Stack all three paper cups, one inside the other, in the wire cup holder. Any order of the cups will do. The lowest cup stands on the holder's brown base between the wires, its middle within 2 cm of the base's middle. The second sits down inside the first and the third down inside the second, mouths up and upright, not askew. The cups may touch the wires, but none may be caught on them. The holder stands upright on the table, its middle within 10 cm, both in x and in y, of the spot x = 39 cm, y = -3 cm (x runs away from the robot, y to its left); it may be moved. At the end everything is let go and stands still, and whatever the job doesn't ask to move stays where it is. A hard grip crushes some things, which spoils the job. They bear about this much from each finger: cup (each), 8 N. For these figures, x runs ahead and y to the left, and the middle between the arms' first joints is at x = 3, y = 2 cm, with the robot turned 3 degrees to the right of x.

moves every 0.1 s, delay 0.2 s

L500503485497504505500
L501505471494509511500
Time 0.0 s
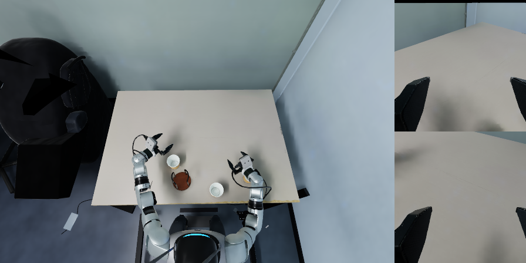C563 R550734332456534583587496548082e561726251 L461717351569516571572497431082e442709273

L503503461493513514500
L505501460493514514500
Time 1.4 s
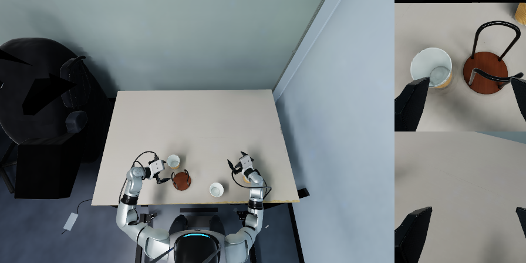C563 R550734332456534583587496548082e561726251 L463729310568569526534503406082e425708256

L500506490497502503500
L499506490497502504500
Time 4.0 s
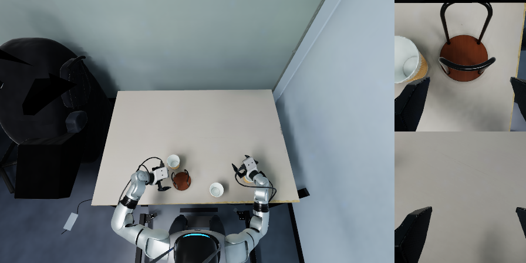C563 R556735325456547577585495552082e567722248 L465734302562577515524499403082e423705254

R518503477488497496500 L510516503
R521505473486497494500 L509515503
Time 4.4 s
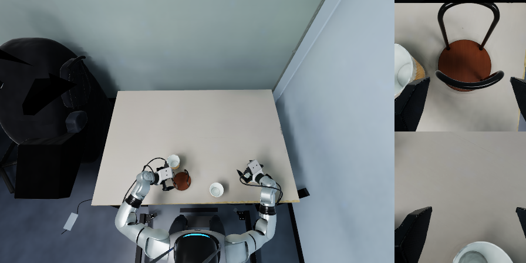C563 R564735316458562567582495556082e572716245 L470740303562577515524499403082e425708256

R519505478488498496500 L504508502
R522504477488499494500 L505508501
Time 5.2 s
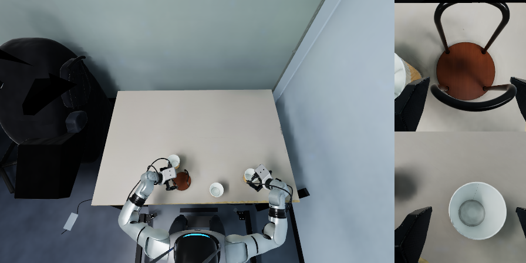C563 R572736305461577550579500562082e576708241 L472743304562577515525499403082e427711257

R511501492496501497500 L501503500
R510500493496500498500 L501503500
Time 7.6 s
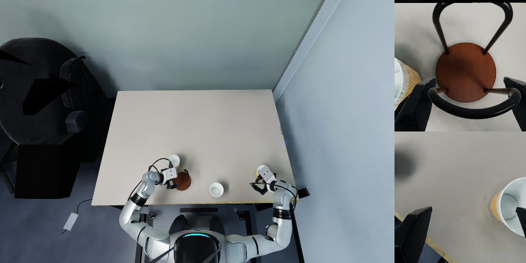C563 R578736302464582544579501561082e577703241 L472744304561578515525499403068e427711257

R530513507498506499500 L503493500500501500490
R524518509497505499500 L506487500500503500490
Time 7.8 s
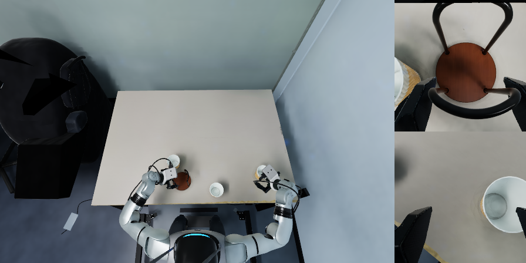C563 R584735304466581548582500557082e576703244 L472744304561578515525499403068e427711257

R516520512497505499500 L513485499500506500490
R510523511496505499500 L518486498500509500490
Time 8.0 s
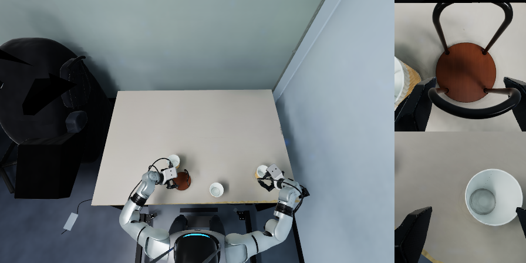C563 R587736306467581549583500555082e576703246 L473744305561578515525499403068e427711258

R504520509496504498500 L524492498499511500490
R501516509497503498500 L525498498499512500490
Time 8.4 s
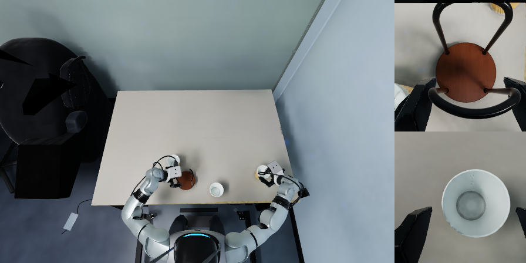C563 R590742311470581550587501549082e572704255 L481739304563577507513498401068e430709263

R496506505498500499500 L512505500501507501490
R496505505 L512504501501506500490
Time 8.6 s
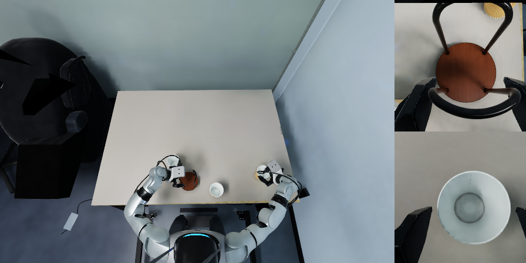C563 R590743312471581550587501549082e571704256 L483740304563577503508497400068e432710265

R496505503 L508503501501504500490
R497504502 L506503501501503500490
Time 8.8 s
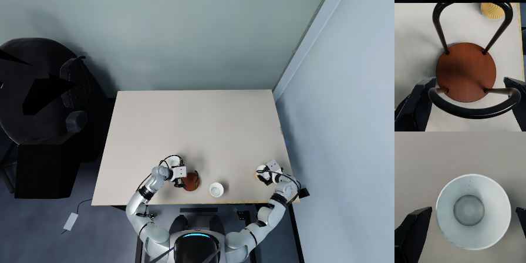C563 R589744313471581550588502548082e570704257 L485741304563578501505497400068e433710266

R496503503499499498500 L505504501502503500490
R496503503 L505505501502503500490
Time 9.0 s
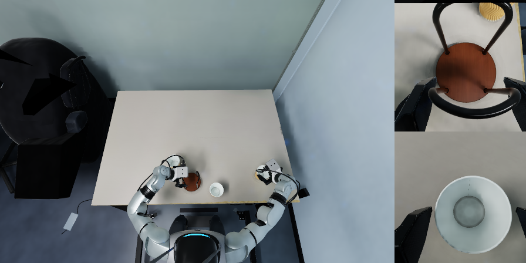C563 R589744313471582550588502547082e570704258 L486742304563578500503497400068e434710267

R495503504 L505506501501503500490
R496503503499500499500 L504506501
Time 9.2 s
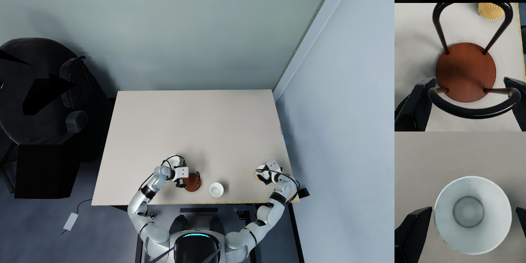C563 R589744314472582550588501547082e570704258 L487743304563577499502498400068e435711267

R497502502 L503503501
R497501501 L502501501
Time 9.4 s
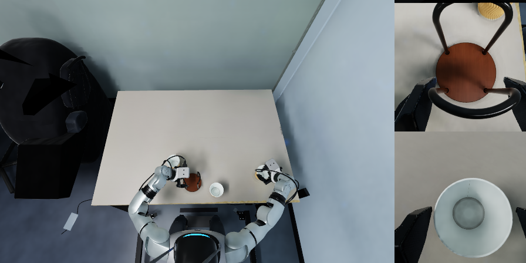C563 R589745314472582550588501547082e570704258 L488744304563577498501497400068e435711267

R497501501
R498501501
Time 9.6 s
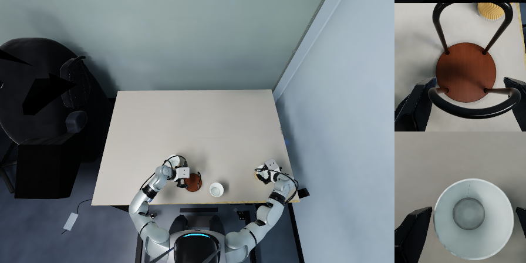C563 R589745314473582550589501546082e570704258 L488744304563577498500498400068e435712267

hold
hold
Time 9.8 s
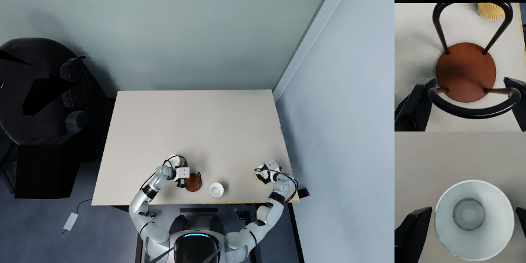C563 R589745314473582550588501547082e570704258 L488744304563577498500498400068e435712267

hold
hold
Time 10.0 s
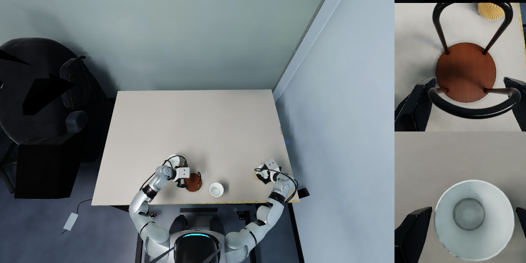C563 R589745314473583550588501547082e570704258 L488744304563577499500498400068e435712267

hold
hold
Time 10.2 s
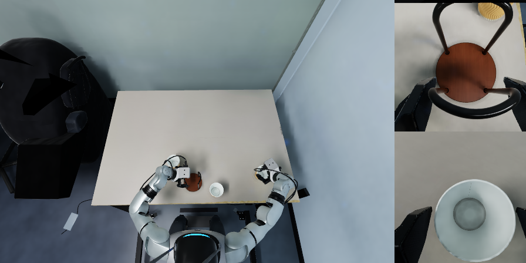C563 R588745314473583549588501547082e570704258 L488744304563577499500498400068e435712267

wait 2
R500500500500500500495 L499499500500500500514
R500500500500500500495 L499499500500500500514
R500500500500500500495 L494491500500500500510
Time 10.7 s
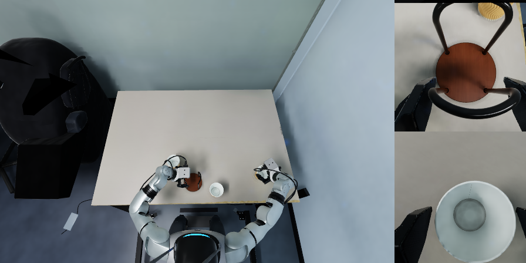C563 R588745314473583549588501547080e570704258 L488745304563578498500498400071e435712267

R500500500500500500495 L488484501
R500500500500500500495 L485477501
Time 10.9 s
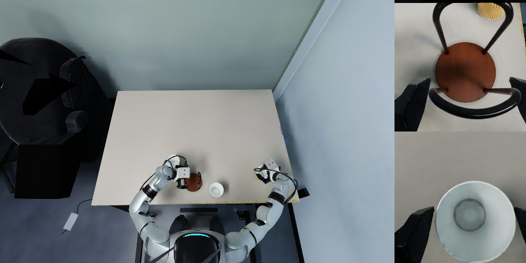C563 R588745314473583549588501547077e570704258 L487744304563578498500498400081e435711267

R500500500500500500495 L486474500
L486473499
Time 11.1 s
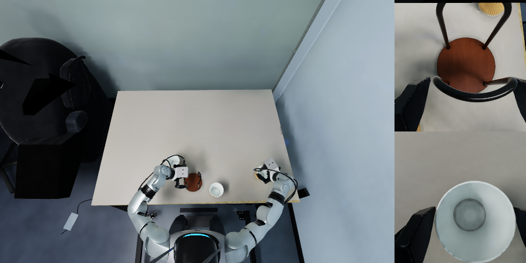C563 R588745314473583549588501547073e570704258 L484741304562579499500498400081e434709267

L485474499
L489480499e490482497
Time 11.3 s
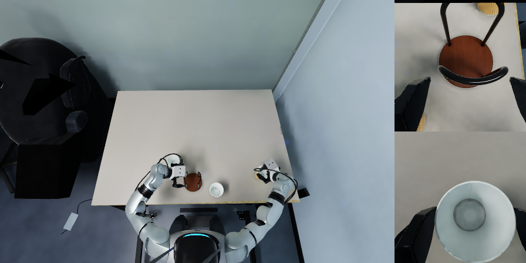C563 R588745314473583549588501547072e570704258 L481737304562579499500498400081e432707266

L493486500501499498500e492484497
R487492499500494500500 L496492500500499499500
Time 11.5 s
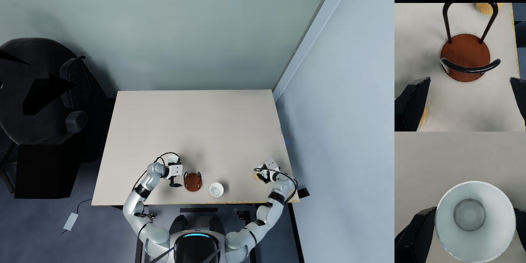C563 R588745314473583549588501547072e570704258 L479733305562578499500499400081e430704266

R474483498500489500500 L496494500499498499500
R469478498500488501500 L495493502
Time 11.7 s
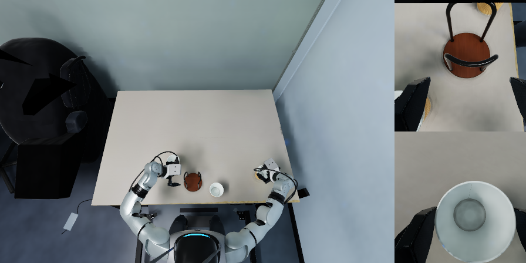C563 R588745314473583549587500549071e570705257 L478732305562578500501499400081e429702266

R465476500501488502500 L492493504499497500500
R464478500501487502500 L491492505500496500500
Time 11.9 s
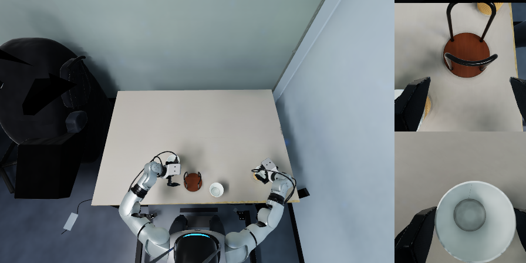C563 R582742314469584545583500556071e571705255 L477732305562579501502499400081e429701265

R464480498501486501500 L489493506500495500500
R463481497500486501500e503490498 L488494507500495500500e496488498
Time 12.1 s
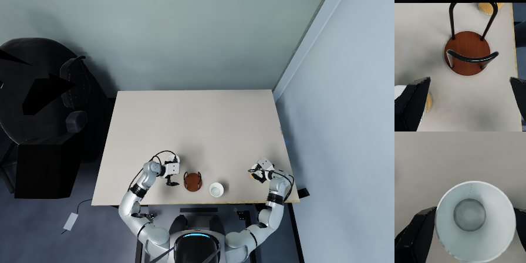C563 R578739314466583544579500561071e572705255 L476731306562579501503499400081e429701265

R462480497500486501500e502488500 L488493509500495499500e497487499
R462482497500486501500 L489496508499496500500
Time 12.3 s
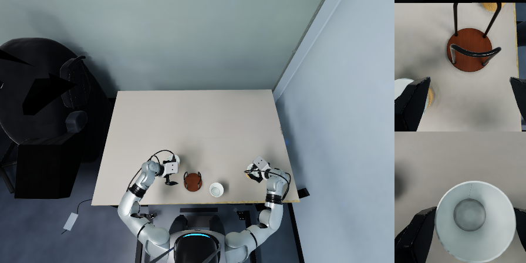C563 R571736314462583541574500568071e572704254 L474730307561579503506499400081e428700265

R462484497499486501500 L490499508499496499500
R463483497500487501500 L489499510500496500500
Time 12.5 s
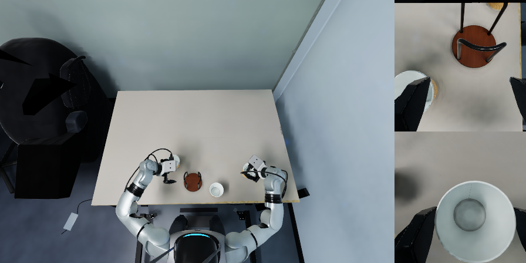C563 R563731314458583537566500576071e572701255 L471729309560580505510499400081e428697265

R463483497500487501500 L488499510500495500500
R464484497500487501500e496488509 L487501513500495501500
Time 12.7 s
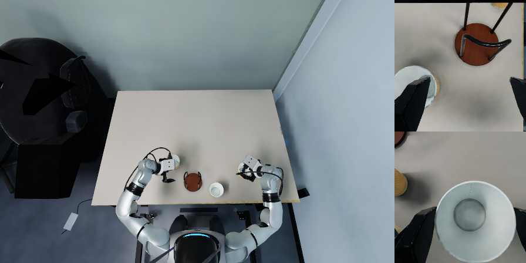C563 R556728314454583533559500581071e572700256 L470729310560580506512498401081e428697265

R463483497500486500500e494485511 L487502514500495501500
R463485496499487501500 L487503515501494501500
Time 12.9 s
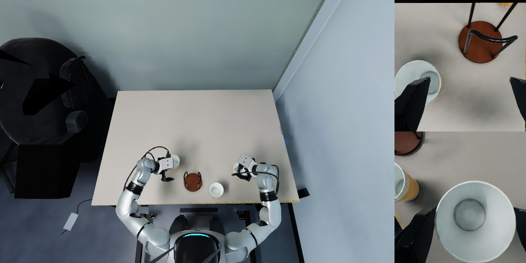C563 R550725314452583529551500586071e571698258 L468730312560580507515497401081e428697266

R463487496498487501500 L487504514501494502500e502494503
R462485497498486501500 L488505515501494502500e503494504
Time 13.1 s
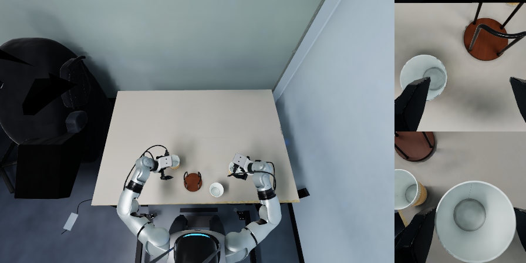C563 R543722314450583525544499590071e569696260 L466731314559580509518497402081e429697266

R464484498499487501500 L489506514500494501500
R467485498500488500500e487484513 L490509513499494500500
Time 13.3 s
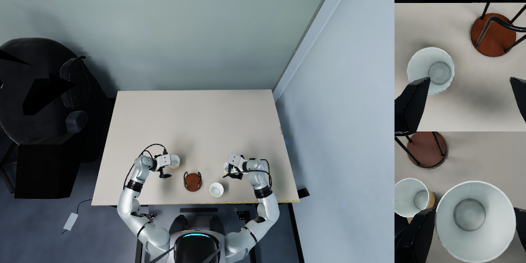C563 R538720313448583521537500593071e568695262 L464731316557582511521499402081e429696267

R467484498500488500500e486482513 L491508514500494500500
R467486497498488501500 L490507514501494501500
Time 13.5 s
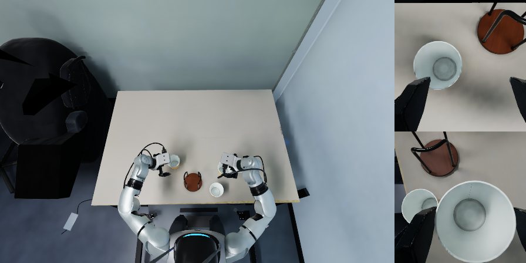C563 R530716313447583515527500596071e564692266 L462734319556582512525497403081e431696268

R478492499498493502500 L492504511501496501500
R482492500499494502500 L494503509501497501500
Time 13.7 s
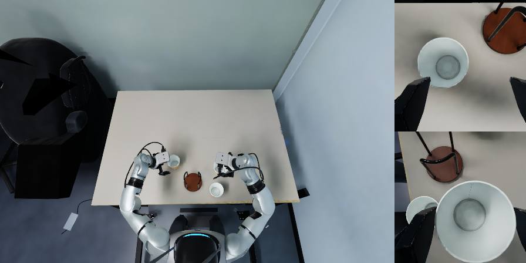C563 R523714312446583510518499598071e562689268 L461735321555582514528497404081e432697269

R483490500500494502500 L495502508501497501500
R482489500501494501500e490485504 L495502507501497501500
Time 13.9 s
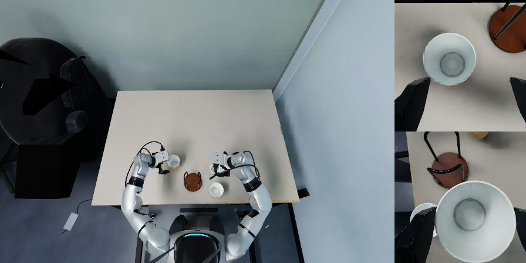C563 R521713312445583507515501599071e560688270 L460736322555582515529498404081e432697270

R486491500500495501500e493485502 L496502507
R489493500499496502500 L496501506501498500500
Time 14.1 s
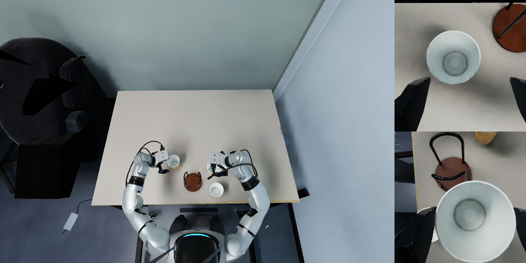C563 R517711312445584505510500600071e558686271 L460737323554583516531498405081e433697271

R490497500499497502500 L497500505
R490494501500498502500 L497499505
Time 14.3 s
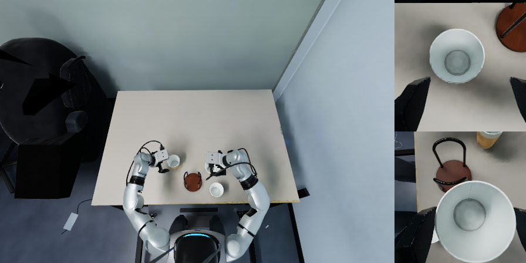C563 R515710312445584503507501600071e557684271 L459738324554583516532498405081e434698271

R490492501501498502500 L498499505501499500500
R491492501501498502500 L497500504
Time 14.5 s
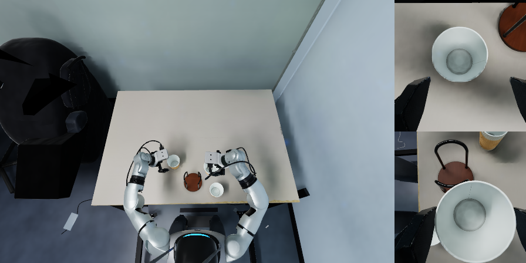C563 R514710312445584502505501600071e556684272 L459738325553583517533498406081e434698272

R492493501500498502500e495489500 L497500503501499500500
R494494501e497490499 L498499503e499494500
